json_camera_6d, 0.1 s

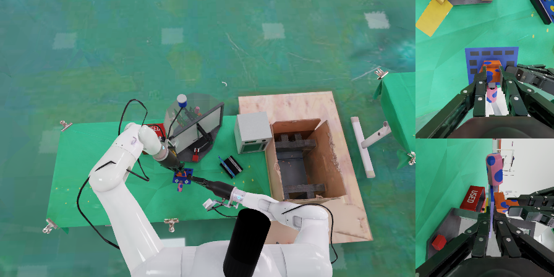R -89 193 1328, -88 -26 39, -25 -43 -87, 4. L -134 158 1306, 25 42 87, 95 4 -30, 20. Camera 1468, -1 -38 -93
{"right": {"position": [-0.089, 0.193, 1.328], "rotation": [-0.393, 0.865, -0.313, -0.252, -0.428, -0.868], "gripper": 0.004}, "left": {"position": [-0.134, 0.158, 1.306], "rotation": [0.160, -0.905, 0.394, 0.954, 0.039, -0.299], "gripper": 0.020}}

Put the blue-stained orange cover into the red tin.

{"right": {"position": [-0.088, 0.193, 1.330], "rotation": [-0.396, 0.863, -0.312, -0.258, -0.431, -0.865], "gripper": 0.000}, "left": {"position": [-0.138, 0.152, 1.292], "rotation": [0.161, -0.905, 0.393, 0.953, 0.040, -0.300], "gripper": 0.000}}
